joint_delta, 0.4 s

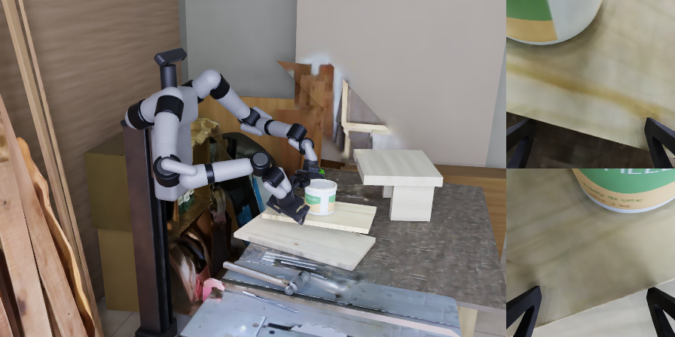R joints -25 41 -25 -109 -2 53 -70, 492 -130 67, 6 51 -86, 92 -37 -16, 90. L joints -30 35 -33 -103 -1 52 -67, 494 71 59, 1 -52 -85, -94 -29 17, 90. Camera 901 -1661 815, -31 88 -34, 94 34 0

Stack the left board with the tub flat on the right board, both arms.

R563562572427565489505500 L465407458530481482481500
